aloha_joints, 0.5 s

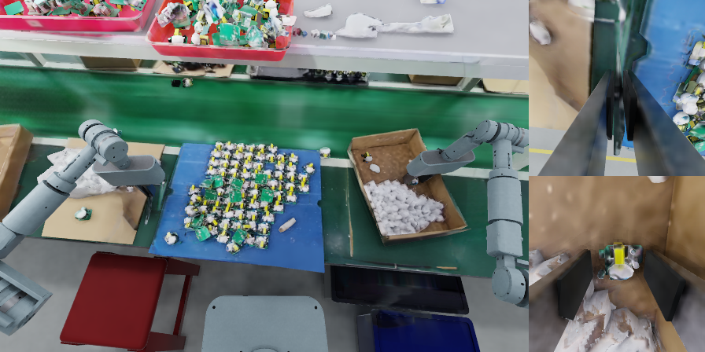R joints 151 -69 -83 -55 14 91 -24, 634 -528 25, 10 1 -100, 12 -99 0, 52. L joints -131 -71 127 -98 -26 101 -42, 559 368 80, 0 0 -100, 7 -100 0, 8. Base. Head 0 62. Camera 220 -2 815, 47 0 -88, 0 -100 0
[-2.285, -1.240, 2.214, -1.716, -0.453, 1.765, -0.736, 0.09, 2.630, -1.212, -1.442, -0.962, 0.239, 1.589, -0.419, 0.60, 0.000, 0.000, 0.000, 0.000, 1.081]

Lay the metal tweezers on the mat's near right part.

[-2.309, -1.395, 2.387, -1.776, -0.410, 1.855, -0.714, 0.00, 2.630, -1.212, -1.442, -0.962, 0.239, 1.589, -0.419, 0.59, 0.000, 0.000, 0.001, 0.000, 1.080]
